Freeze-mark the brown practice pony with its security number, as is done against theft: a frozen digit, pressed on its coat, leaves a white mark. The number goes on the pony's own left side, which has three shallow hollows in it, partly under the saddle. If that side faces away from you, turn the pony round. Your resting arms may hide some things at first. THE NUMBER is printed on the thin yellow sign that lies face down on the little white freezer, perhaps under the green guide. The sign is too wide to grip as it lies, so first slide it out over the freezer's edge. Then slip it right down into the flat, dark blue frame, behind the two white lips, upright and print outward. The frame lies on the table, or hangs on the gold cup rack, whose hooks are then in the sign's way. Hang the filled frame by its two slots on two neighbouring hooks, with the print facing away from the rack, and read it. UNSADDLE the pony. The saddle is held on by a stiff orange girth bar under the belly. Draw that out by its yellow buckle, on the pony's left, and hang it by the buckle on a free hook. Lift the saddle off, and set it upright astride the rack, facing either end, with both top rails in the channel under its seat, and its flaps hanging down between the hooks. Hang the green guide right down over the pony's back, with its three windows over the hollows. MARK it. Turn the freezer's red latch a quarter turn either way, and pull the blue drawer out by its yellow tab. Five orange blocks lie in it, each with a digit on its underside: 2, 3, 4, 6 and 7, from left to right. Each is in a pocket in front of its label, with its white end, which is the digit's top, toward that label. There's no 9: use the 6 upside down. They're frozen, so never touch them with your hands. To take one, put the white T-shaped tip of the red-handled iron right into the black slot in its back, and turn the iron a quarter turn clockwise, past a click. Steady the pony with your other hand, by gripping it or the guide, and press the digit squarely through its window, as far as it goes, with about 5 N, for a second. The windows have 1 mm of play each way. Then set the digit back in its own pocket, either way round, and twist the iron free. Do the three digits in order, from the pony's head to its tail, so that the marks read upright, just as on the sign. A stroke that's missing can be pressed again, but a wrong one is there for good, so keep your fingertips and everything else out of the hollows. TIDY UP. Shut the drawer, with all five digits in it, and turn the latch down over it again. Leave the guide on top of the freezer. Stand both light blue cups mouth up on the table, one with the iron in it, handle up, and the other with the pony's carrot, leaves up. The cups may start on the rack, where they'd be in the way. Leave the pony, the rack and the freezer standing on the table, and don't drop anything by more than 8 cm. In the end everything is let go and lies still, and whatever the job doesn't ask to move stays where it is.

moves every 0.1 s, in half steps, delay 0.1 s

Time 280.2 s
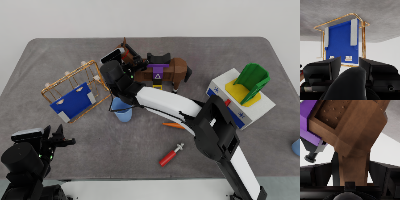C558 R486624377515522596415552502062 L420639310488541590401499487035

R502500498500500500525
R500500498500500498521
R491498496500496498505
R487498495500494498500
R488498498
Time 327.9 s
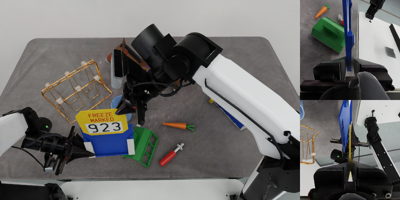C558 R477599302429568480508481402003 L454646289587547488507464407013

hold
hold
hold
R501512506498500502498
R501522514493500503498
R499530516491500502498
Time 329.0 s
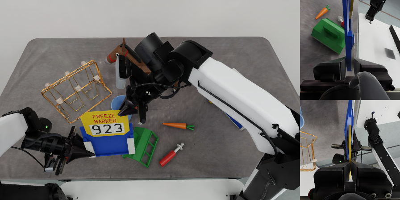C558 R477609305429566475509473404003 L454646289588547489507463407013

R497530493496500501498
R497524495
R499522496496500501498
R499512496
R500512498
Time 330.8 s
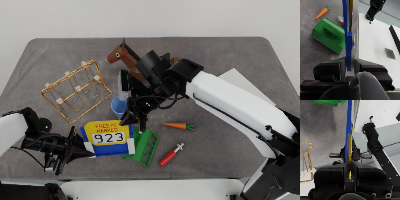C558 R477618302428564472509469405003 L454646289588546489507463407013

hold
hold
R502502500500500500516
R502502500500500500516
R500500500500500500512
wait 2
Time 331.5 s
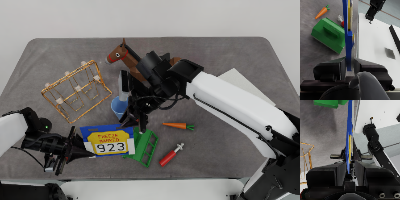C558 R477618302429565473508469405017 L454646288588547488507463407013

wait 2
R515484507
R532470514
R538462515
R535466511
R520480502
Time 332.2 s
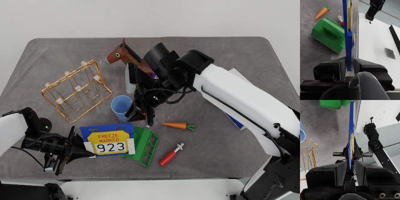C558 R483613306429565473507469405017 L454646288588547489507463407013

R509490498
R501496496
R500496498
R500496498
R500496498
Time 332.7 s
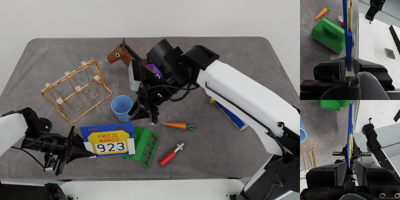C558 R484612305429565473508469405017 L454646289588547489507463407013

hold
hold
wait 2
R504498545503524493505 L487488538509480496490
R507498591508548487505 L473474576518460493490
R514502631512572482507 L452464605526444491490
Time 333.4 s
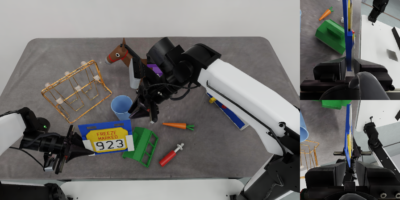C558 R485611309428566478502470405020 L452645292589546496514466407013

R516506641512582482505 L437460610529438489490
R519504640511586484507 L418476603530440493490
R521504636513586486505 L407490596529444497490
R527504629515586486507 L411536575523456508490
R530506624514588488505 L418570558515466517490
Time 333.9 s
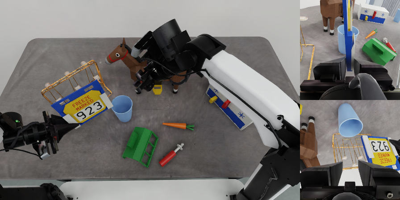C558 R490611340439575527443483419031 L436641314581538545554483417013

R532508614518588491506 L433592540507476526490
R531512606520588492500 L443598532505482529490
R531512593522584492505 L457584524503488527490
R533512584523584494500 L466566520504490523490
R529510562523570496500 L479534514505494515490
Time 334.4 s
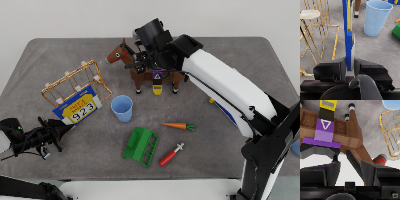C558 R498614362476572565405498468039 L424660320566547558568494427013

R524508547521558498500 L486514510504496511490
R515502527514536499500 L493502507505498507490
R512500514508518500500 L493502505503500505490
R507498505504508499500 L495502505
R505498505504506499500 L495502507
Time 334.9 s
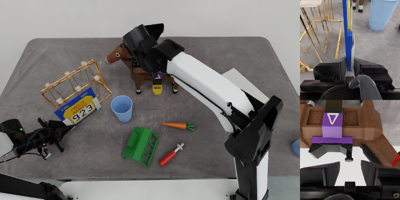C558 R501616369498566575400502496040 L422663321563549560570497429013

R505498505502506498500 L495502505
R505498505502506498500 L497502504
R504500503
R502504500
hold
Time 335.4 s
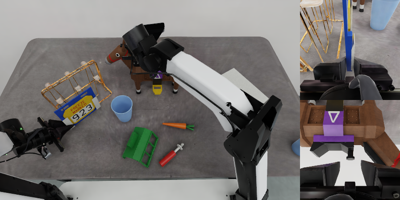C558 R502615369500565576400502498040 L422663321562550560570499428013

hold
hold
L492500511
L484498521
L479498527
L479500523
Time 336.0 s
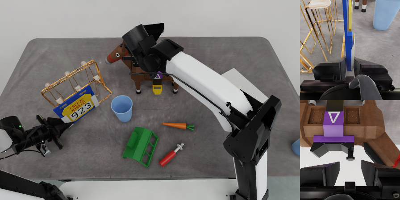C558 R502615369500565576400502499040 L420663325562550561570500428013

L486502512
L488504508
L491506506
L493504505
L493502505
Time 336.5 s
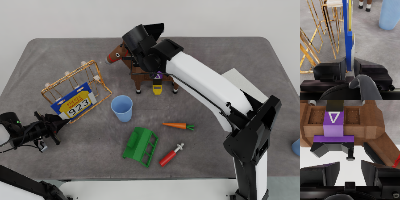C558 R502615369500565576400502499040 L416664328562550560570500428013

L491504506
L493504505
L496508501
L498510502
L498510502
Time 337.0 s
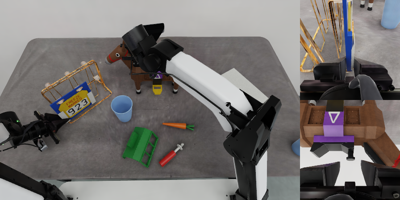C558 R502615369500565576400502499040 L415665329562550560570499428013

L498506502
L498504500
L498504498
L498504498
L498504498
L498504498
L498504498
L498504498
L498504498
L498504498
L498504498
L498504498
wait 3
L500502498500498502516
L500502498500498502516
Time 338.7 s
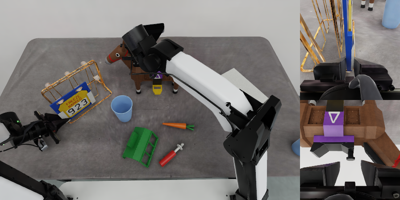C558 R502615369500565576400502499040 L415666329563549561570500428013

L500500500500500502513
L501492504
L501494504
L502496502
L504496503
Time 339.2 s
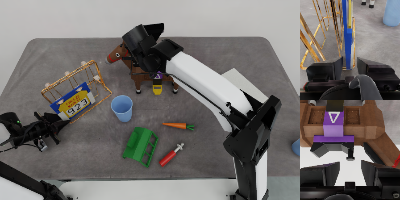C558 R502615369500565576400502499040 L414666329561551561570500429027

L486482485
L469470468
L465468461
L474474463
L469450480502504521500
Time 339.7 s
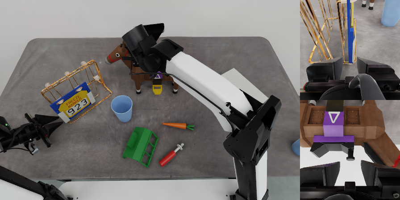C558 R502615369500565576400502499040 L409662325561550561571501429027

L462422497504506542500
L473404501507514560505
L493406495504520568505
L526420491504530568505
L545434490504536568500
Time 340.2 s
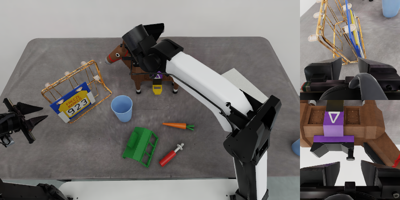C558 R502615369500565576400502499040 L404641324544566560556532424032

L565452490506542564500
L574462494509546563500
L586478498510550557505
L591486501510554555505
L601496505515556552506
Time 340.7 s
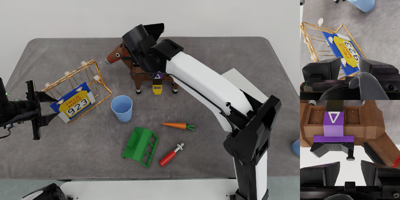C558 R502615369500565576400502499040 L425630323532580551504553415037

L608502510519558550500
L615510513522558547506
L619514514524556545500
L623516515529552542505
L625514515533550541500
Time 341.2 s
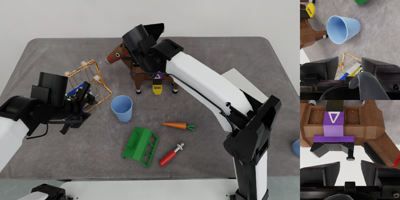C558 R502615369500565576400502499040 L458632323528584547441553440046

L627514518537544542505
L628514522539542540500
L628512534543538541506
L628510542547534543500
L618516563550528548505
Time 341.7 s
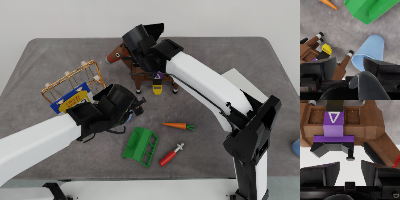C558 R502615369500565576400502499040 L488638325522579557412541477054

L609522579550522550500
L579530600546512549505
L555532608540504546500
L524528598530498536500
L507522583521496528500
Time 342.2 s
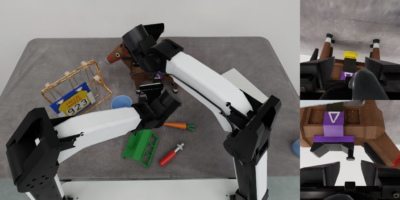C558 R502615369500565576400502499040 L510648345504563578400506500061

L497508550513496517500
L496500524509496508500
L498494510506498501500
L499496508
L499498506
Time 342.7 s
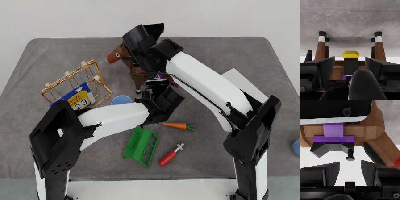C558 R502615369500565576400502499040 L510650351500559581400500499061

L497498506
L497498506
L497500504
hold
hold
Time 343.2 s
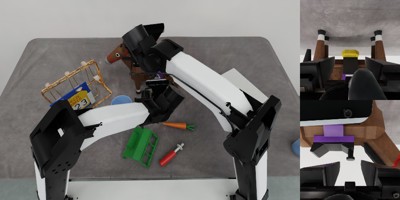C558 R502615369500565576400502499040 L510649351499558581400500499061

hold
hold
R500510510 L500508512
R500518520 L500514520
R500520524 L501516525
R499514518 L505510517
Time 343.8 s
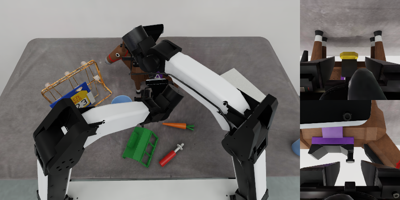C558 R502618372501565576400503499040 L509652354497558582400499497061

R497508514 L506508513
R494506511 L506508511
R495508513 L506508511
R497508514 L506508511
R497506514 L508506512
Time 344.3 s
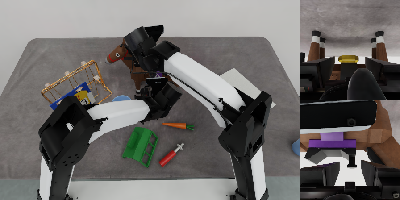C558 R503621375502565576400503500040 L509654357497558582400499497061

R496504511 L506506509
R495500507 L506502503
R495498503 L506502501
R498496502502498502460 L506500499498502498460
R498498502502498502460 L506500499498502498460
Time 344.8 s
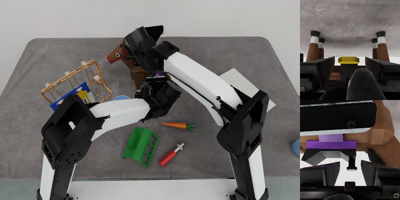C558 R502622376501565576400503500033 L509654359497558582400499497054

R498498502502498502474 L506500499498502498460
R500498500500500500483 L504500499498502500461
R500498500500500500483 L504500499500500500461
R500500500500500500483 L502502498500500500461
hold
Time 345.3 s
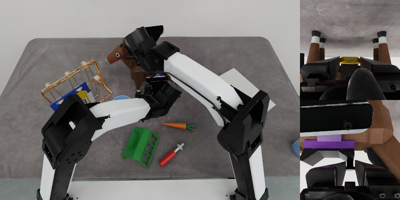C558 R502622376501565576400502499018 L509654359498558581400499498040

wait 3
L501500486
L501500472
L501500460
L500500455
L499500439
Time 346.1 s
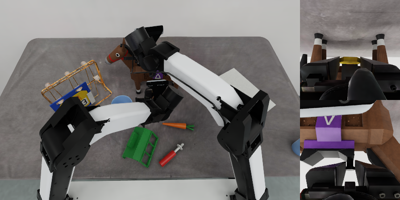C558 R502622376501565576400502499018 L510654354497557582400499497040

L500502423
L500502413
L500500413
R498498500500500500525 L489492417495506507490
R498498500500500500525 L480484421493510515490
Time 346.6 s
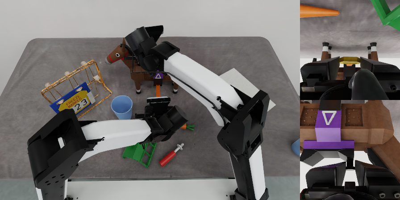C558 R502622376501565576400502499020 L510655336498558582400498499040

R500500500500500500521 L450462450491520537490
R500504498500500500505 L425446476491528557490
R503486474 L407438499489536569490
R508466449498498500500 L402442504484540572490
R541464424492488499500 L400444512482542572490
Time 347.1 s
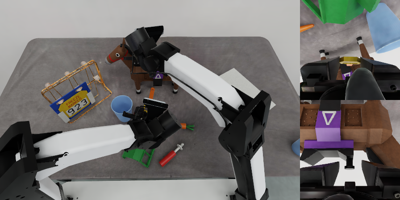C558 R502619372499564577400501498042 L495643328492563577410462522040

R573480414489480496500 L400446514481544570490
R596500412489470496500 L401450518479546569490
R596504410494462499500 L405452521477546567490
R594504410500460500500 L412460526475546567490
R594502410506462501500 L418466527474548564490
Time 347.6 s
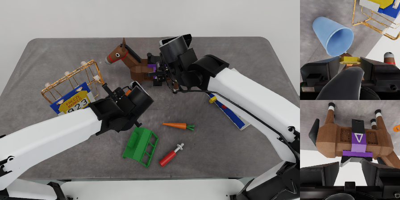C558 R524617351485569571402501478042 L473632333482568571452431554040

R589504415508468501500 L427476529472550562490
R585504418509472504500 L435480531471552560490
R566504431509478504500 L447490533469552557490
R549504442510482502500 L455500532467552557490
R524502468506488501500 L465510532465554555490
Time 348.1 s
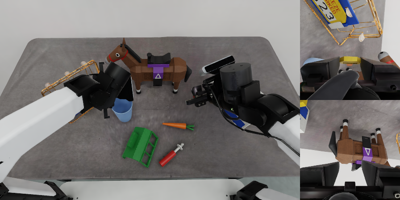C558 R542618334472564571407501463042 L459628341475573564502435576040

R507500487502492500500 L469512533464554552490
R497500495 L478518530462556550490
R498500498 L484524530461556548490
R498500498 L491530527459556545490
R499500496 L496532524459554543490
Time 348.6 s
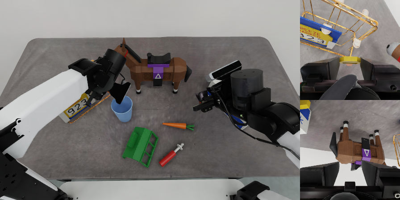C558 R543618332469563571409501459042 L454634350468578553559472576040

L499530516465548534490
L500526512468542529490
L499514504481524517490
L498504498491512506490
L497498493496504501490
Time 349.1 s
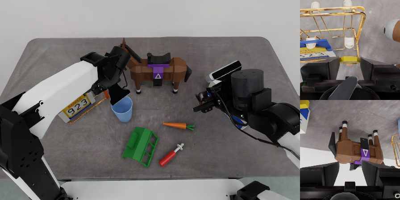C558 R543618332468563571409501458042 L454638354466581547579498562040

L497498495
L497498495
L497498495
L497498495
hold
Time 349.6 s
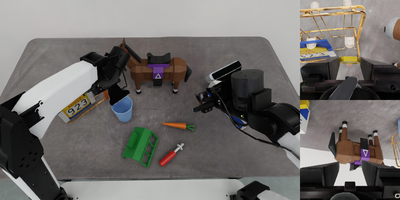C558 R543618331468563571409501458042 L454638353466582547580499561040

hold
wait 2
L492500511502498500490
L484498521
L480498531
L482502531502500502490
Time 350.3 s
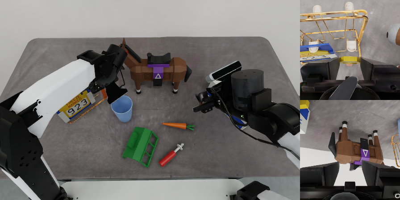C558 R543618331468563571409501458042 L451638356465581546579499562040

L490504522
L493504517
L493506515
L493508515
L493508515
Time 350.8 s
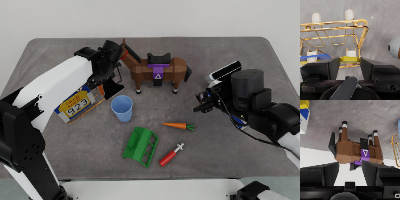C558 R543618331468563571409501458042 L448638359464581547579499561040

L498506512
L498510510
L500514510
L499514508
L499510504
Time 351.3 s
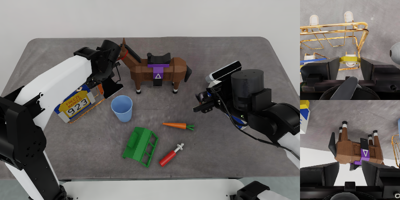C558 R543618331468563571409501458042 L447640361465581547579499561040

L500508502
L500508500
L500508500
L500508500
L500506500
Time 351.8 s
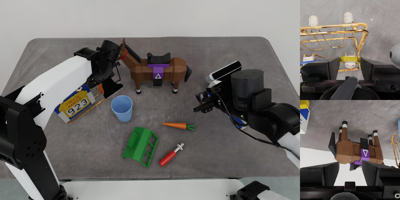C558 R543618331468563571409501458042 L447640361464580548579499561040

L500506500
L500506498
L502506498
L502506498
L502506498498500498523
L502506498498500498523
L502504498498500498521
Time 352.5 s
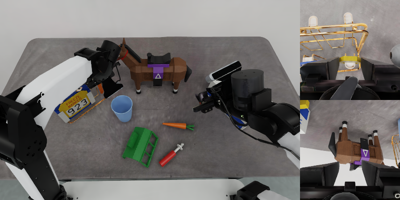C558 R543618331468563571409501458042 L448643361466582546579499561059

L497488504
L497486504
L497486504
L497490504
L512470488
